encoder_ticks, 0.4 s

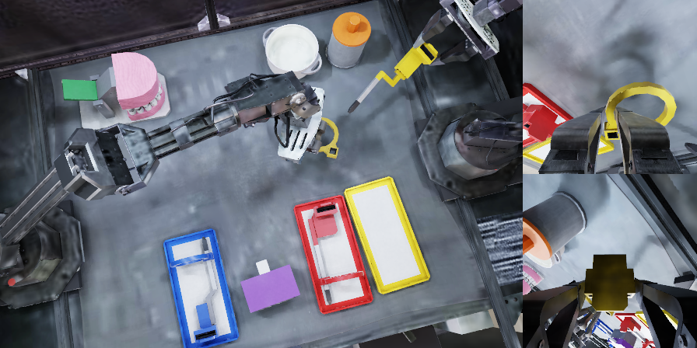R joints -110 -20 50 37 77 9, 199 -403 126, 0 61 -79, -67 -58 -46, 44. L joints 13 53 -49 -14 76 -133, 76 -145 58, -19 -22 -96, 83 -55 -4, 8. Camera -159 20 887, 24 -5 -97, -23 -97 -1
795,1821,2616,2468,2927,2147,44,2191,2649,1489,1889,2914,530,8

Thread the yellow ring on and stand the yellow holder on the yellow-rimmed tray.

795,1821,2616,2468,2927,2147,0,2191,2638,1488,1891,2913,525,0
